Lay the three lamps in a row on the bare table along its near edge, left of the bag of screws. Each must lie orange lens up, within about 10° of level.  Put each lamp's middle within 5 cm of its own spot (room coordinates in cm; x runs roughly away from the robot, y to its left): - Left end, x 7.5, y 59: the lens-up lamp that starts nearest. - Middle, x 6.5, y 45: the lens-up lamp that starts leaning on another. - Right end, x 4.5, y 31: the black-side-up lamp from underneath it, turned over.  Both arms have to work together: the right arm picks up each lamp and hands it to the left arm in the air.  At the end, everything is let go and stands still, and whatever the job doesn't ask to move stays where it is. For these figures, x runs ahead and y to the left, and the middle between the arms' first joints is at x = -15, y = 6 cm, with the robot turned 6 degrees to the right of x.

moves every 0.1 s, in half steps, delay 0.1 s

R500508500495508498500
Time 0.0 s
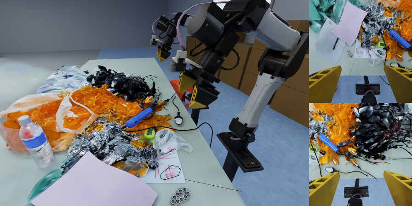C529 R506547479455589495489500599094 L521546342453588493488501599094

R503516501490514495500
R505530502483526489495
R504536500476536488495
R505538502472542487494
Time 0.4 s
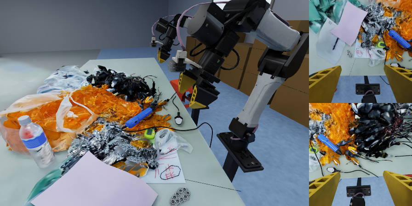C529 R507550479459591494496504600092 L521546342453588493488501599094

R504540500469546486500
R506540500469548486495
R507540497469548486500
R507540497471550486495
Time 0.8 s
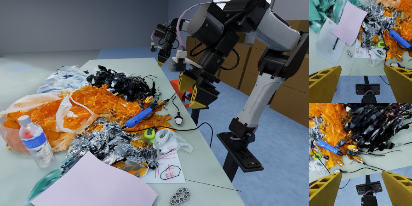C529 R509557480465593491518516597085 L521546342453588493488501599094

R509538496471550486500
R509536496471550486495
R511536496471550486500
R511536496473550485495
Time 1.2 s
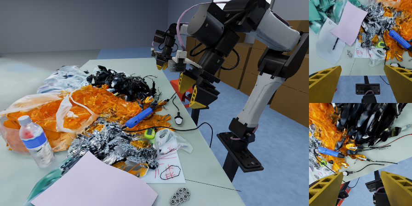C529 R511564480471595487542525587080 L521546342453588493488501599094

R513536495473552485500
R515534494475552484495
R517534494474552482500
R517532494476552482495
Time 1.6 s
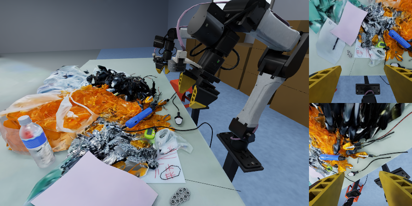C529 R513571479477596483564528571074 L521546342453588493488501599094

R519532495476552482500
R519534495476552482495
R521534494478552481500
R522532491478550481495
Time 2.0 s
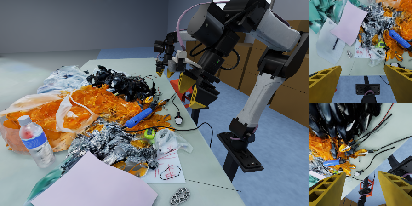C529 R516577479482596478582527550068 L521546342453588493488501599094

R522530489478550481500
R524528491479552478495
R524528491479552478500
R526528490481552477495
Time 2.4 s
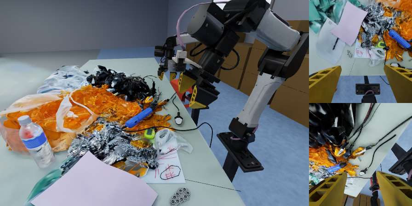C529 R519583478486595473594521526062 L521546342453588493488501599094

R526530490481552477500
R524530489481554479500
R522530491484554481500
R521532492485556482495
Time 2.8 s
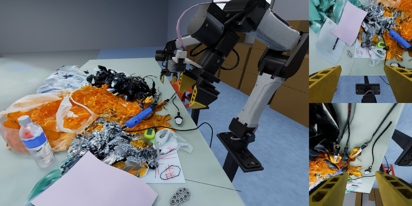C529 R522589478490594468599511501059 L521546342453588493488501599094

R517532494487556484495
R513536495489558487500
R508540499490560491500
R503538503493556494500
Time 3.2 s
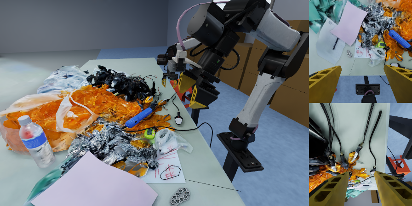C529 R525596477489594466597502474054 L521546342453588493488501599094

R498532505495550498500
R493526505496542500500
R495518504496532501500
R497514503496528501500
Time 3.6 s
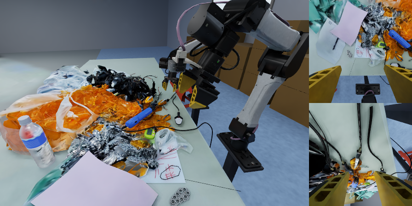C529 R525602478483593468588500453054 L521546342453588493488501599094

R499512503498524501500
R503514501497524499500
R504512500497522499500
R504512500497520499500
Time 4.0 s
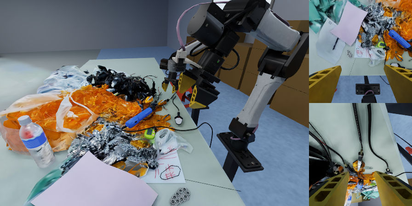C529 R524604478478593470583501444054 L521546342453588493488501599094

R504510500497518499500
R504508500497514499500
R506504500497510497500
R506500500497506497500
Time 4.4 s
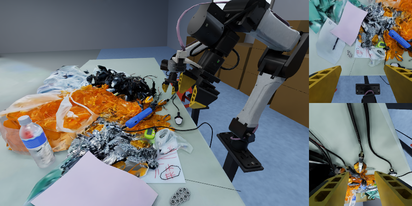C529 R524606478476593471579501438054 L521546342453588493488501599094

R508500499497504497500
R508500499
R508500499
R509500496
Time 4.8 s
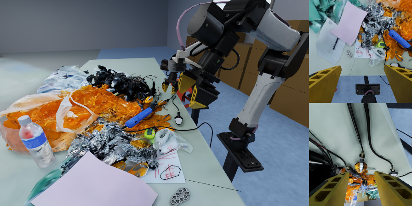C529 R524606479475593471578501437054 L521546342453588493488501599094

R509500496
R509500496
R509500496
R509500496
R509500496
R509500495
R509500495
R507500495
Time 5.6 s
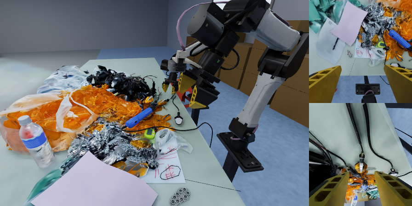C529 R524606479475592471577501437054 L521546342453588493488501599094

R507500495
R506500498
R502510495
R499520492
R495536487499502498500
R490544487
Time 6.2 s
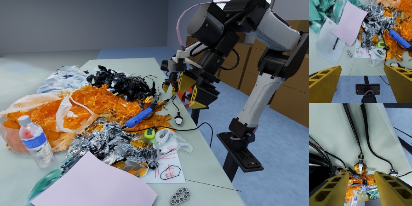C529 R525608478476593471577500436054 L521546342453588493488501599094

R487536490
R484530493
R481526495
R486528492
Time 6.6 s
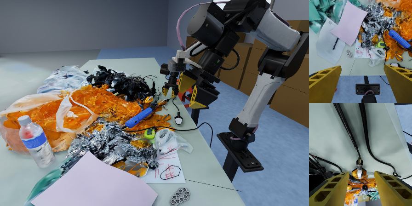C529 R524613476477592470577499436054 L521546342453588493488501599094

R490522495
R490518497
R490518497
R494520496
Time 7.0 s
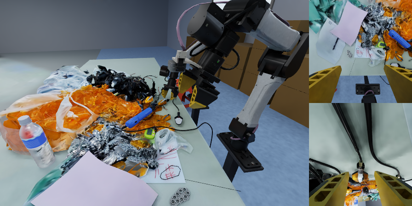C529 R522616475476592470576499436054 L521546342453588493488501599094

R497518497
R497516497
R497518497
R499516496
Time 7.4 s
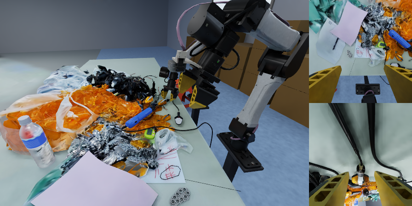C529 R522618475476592470576499435054 L521546342453588493488501599094

R499512498
R500506500
R502506499
R502506499
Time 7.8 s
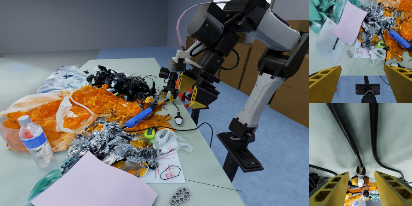C529 R522619474475592470576499435054 L521546342453588493488501599094

R502506499
R504506500
R503506501
R503506501
R503506501
R504506500
R503506501
R502506499
R502506499503500497492
R502506499503500497492
R504506500503500497484
R503504501504500499484
R503504501502500499484
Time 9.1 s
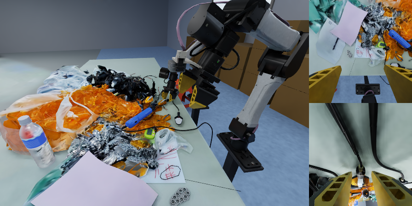C529 R521619474475592470576499435038 L521546342453588493488501599094

R503504501502500499484
R504504500501500497484
R504504500501500497484
R504504500503500497492
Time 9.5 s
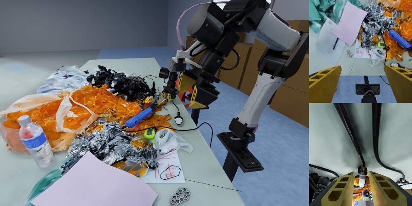C529 R521619474475592470576500435030 L521546342453588493488501599094

R504504500503500497492
R507490502501500497492 L492500507504494500500
R509474501 L485502512511486502500
R514448497 L473504525520474503500
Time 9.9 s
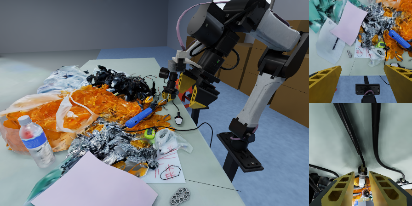C529 R522619474476592470576499435030 L521547342454588494488500599094

R511424496503496501490 L463504532528464506500
R503410486503490503490 L458500536529460508495
R501408474502482499490 L457498534529456508495
R506428470502480495490 L463496527524462508500
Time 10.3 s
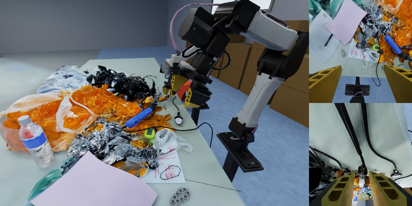C529 R522608473474592470577501437030 L517548348454589498475489596092

R506434461502476495490 L466496524524464508500
R508432454502474495490 L466494522523464508500
R503426447501470497490 L467492526523466508500
R495420448503468501490 L465494531524466508495
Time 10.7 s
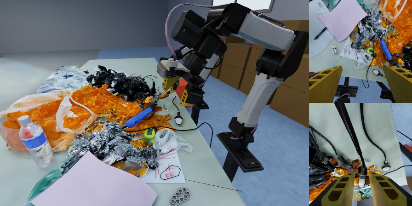C529 R522598466481592467585499448030 L513549353454589502460478589090

R494422446503468503490 L465494531526464505495
R496432450503470503490 L467494530524466506500
R485438450507470506490 L465494533524464506500
R474442450508470510490 L466492535526462507500
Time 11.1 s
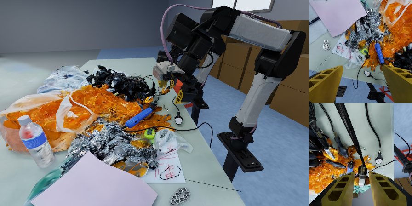C529 R520587457484592465593502463030 L509550358454588505448468579086

R467450455507472512490 L469492531524466506500
R455454455506474517490 L469492531524464506495
R444460455506476521490 L470494533525464503495
R439462453507476523490 L470492533523466504500
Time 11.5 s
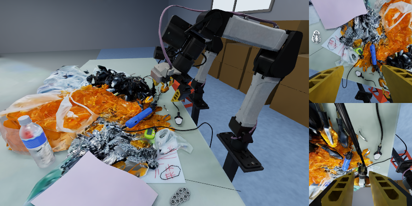C529 R516580449485592464597507477030 L506551364453588508437460566083

R432462447506476528490 L470494533523466504500
R428458442506476532490 L471492535523466504500
R425458439504476533490 L473492536525466503500
R425456435502478533490 L473494536524466501500
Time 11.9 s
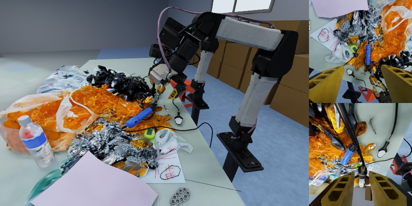C529 R508576440482592464598516490030 L503552370453587511428454552082

R428456431502478533490 L474494538524464501500
R431456428500478534490 L474494538524466501500
R434456423500478534490 L477494539524466501494
R435456420498480535490 L477494539526464501494
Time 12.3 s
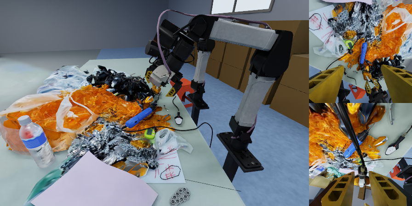C529 R501573429476590462596526502030 L501553377453587515421451536080

R439456421498480535490 L477494539524466501500
R452462443498486529490 L480492527518474502500
R457462450497490527490 L480494527517474500500
R460464453497490525490 L481494529519472499500
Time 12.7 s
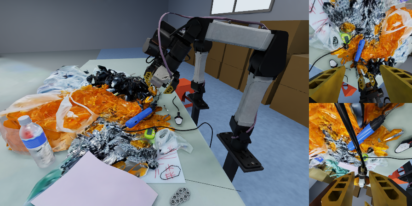C529 R495570419471587460593535511030 L499554383452586518416450520076

R461464449497490525490 L483494534519474499500
R462466452497490525490 L486496529517476500500
R466468462498492522490 L486494525515478501495
R469468469497494520490 L487494522513480501495
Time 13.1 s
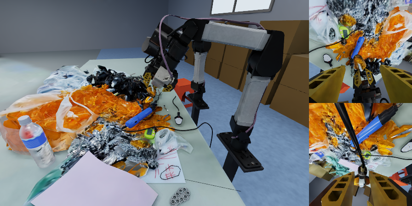C529 R493569414469585458590540515030 L498554388453586520413450507075

R470468473496496519490 L486496520511482500500
R472470472496496519490 L486498520511482500500
R475472475496496517490 L487498516509484501500
R476474477496496517490 L489496515509486501500
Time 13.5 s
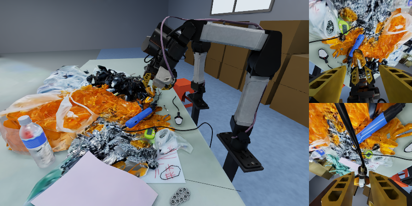C529 R492568411467584458589542516030 L498555391452585521413452498072

R476474482495498515490 L489496515509486501500
R476474483497498514490 L490496513506490500500
R477476485497498514490 L490498508503492501500
R479476485497498514490 L493496503
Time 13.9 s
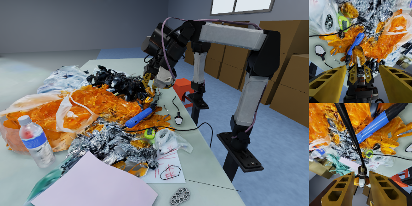C529 R492567411467584457589543516030 L497555393452585522412453492072

R479476485497498514490 L493494503
R479476485497498514490 L492494501
R479476485497498514490 L494494500
R479476485497498514490 L494494500
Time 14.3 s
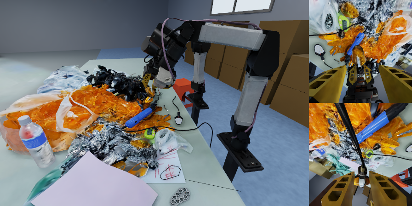C529 R491567411467584457589543516030 L497555393452585522412453491072

R479476485497498514490 L494494500
R482478488496498512490 L494494500
R486484492497498510490 L494494502
R492492497 L494494502
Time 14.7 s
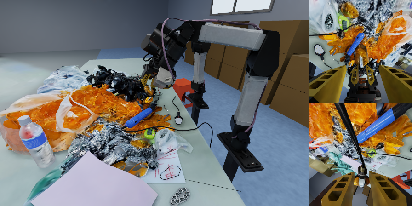C529 R490565409463582456587547516030 L497555393452585521412453491072

R496496500 L494494502
R497496499 L496494501
L496496501
L496496501
L496496501
L496496501
L496496501
L496496501
L496496501
L496498501
